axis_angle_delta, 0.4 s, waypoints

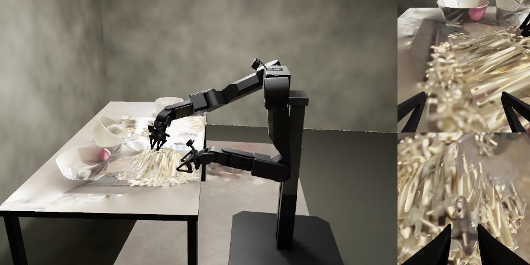R 609 54 84, 20 53 -82, 93 -36 -1, 34. L 437 220 76, 92 -3 -39, -3 -100 1, 99. Camera 145 1778 819, 12 -93 -34, -99 -13 0

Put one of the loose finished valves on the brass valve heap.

right position: 0.0 0.1 0.1; rotation: 0.32 0.15 0.94 0.3; gripper: 7.2
